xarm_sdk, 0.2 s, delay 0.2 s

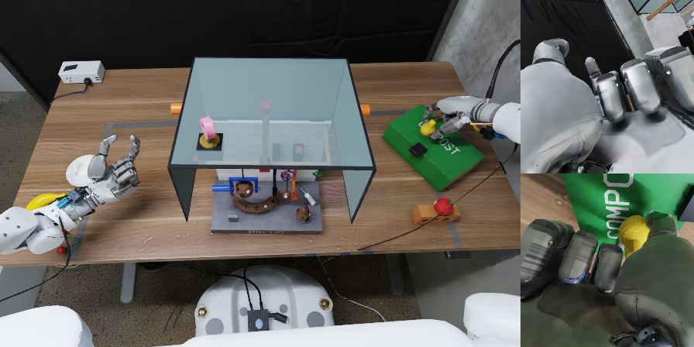R 602 -506 100, 0 5 -100, -99 17 1, 37, tips -64 -142 230, -63 -190 231, -28 -145 132, -7 -147 129, 13 -153 122. L 525 322 240, 30 -47 83, 24 -81 -54, 29, tips -67 148 218, -67 187 219, -33 152 123, -12 153 120, 8 160 113. Camera 33 31 868, 51 -3 -86, -7 -100 0
right.set_servo_cartesian([602.3, -505.9, 99.9, 179.6, 2.6, -99.5])
right.set_gripper_position(334)
right.move_thumb(-64.0, -141.7, 230.4)
right.move_index(-62.8, -190.1, 231.0)
right.move_middle(-28.2, -145.2, 131.7)
right.move_ring(-7.3, -147.0, 129.1)
right.move_little(12.6, -153.1, 122.2)
left.set_servo_cartesian([524.5, 321.9, 240.0, -33.0, -7.7, -158.7])
left.set_gripper_position(258)
left.move_thumb(-66.9, 148.1, 217.7)
left.move_index(-67.5, 186.6, 219.0)
left.move_middle(-32.9, 152.4, 122.9)
left.move_ring(-11.6, 153.3, 120.2)
left.move_little(8.1, 159.7, 113.4)

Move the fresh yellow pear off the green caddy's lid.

right.set_servo_cartesian([602.0, -502.7, 121.7, 179.5, 2.7, -99.3])
right.set_gripper_position(0)
right.move_index(-62.8, -190.0, 231.0)
left.set_servo_cartesian([524.6, 321.8, 239.8, -33.0, -7.7, -158.7])
left.set_gripper_position(278)
left.move_thumb(-66.6, 148.8, 217.6)
left.move_index(-67.4, 186.5, 219.0)
left.move_ring(-11.6, 153.4, 120.1)
